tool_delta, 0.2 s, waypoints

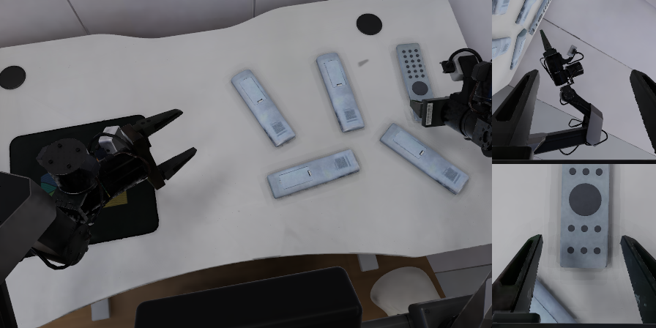R 366 722 375, -9 76 64, 99 1 12, 66. L -105 619 261, 78 15 60, -19 -86 47, 75. Camera 778, 0 95 32, 100 0 0

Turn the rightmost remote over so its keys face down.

R505501504500500499501 L500499500500500501501
